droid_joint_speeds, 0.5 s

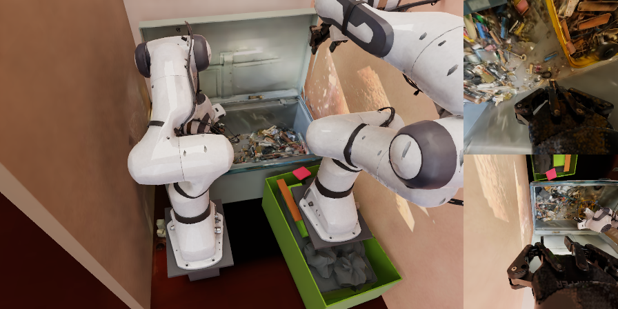R joints -3 -64 -1 -155 -1 110 -6, 308 -249 662, 34 -1 -94, 0 100 -1, 56. L joints -1 58 -5 -119 27 196 -5, 555 87 87, 27 -20 -94, 46 88 -5, 7. Camera -468 189 1138, 64 -12 -76, -19 -98 -1

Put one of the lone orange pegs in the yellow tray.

[0.00, 0.00, 0.00, 0.00, 0.00, 0.00, 0.00, 0.36, -0.01, -0.27, 0.13, -0.35, -0.14, -0.01, -0.17, 1.00]
